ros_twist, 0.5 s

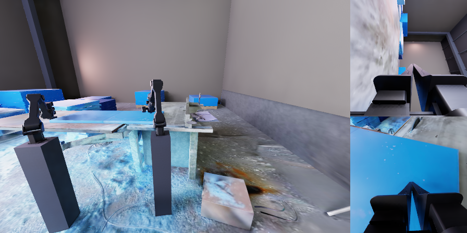R 434 -312 59, 68 16 -71, 21 -98 -1, 0. L 573 705 94, 88 47 3, -3 -1 100, 0. Camera -842 -387 378, 95 -14 -28, -15 -99 0

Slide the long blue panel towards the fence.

right_twist: {linear: {x: 0.001, y: 0.000, z: 0.057}, angular: {x: 0.00, y: 0.00, z: 0.00}}
right_gripper: {position: 0.000}
left_twist: {linear: {x: 0.035, y: -0.007, z: -0.002}, angular: {x: 0.00, y: 0.00, z: -0.03}}
left_gripper: {position: 0.000}
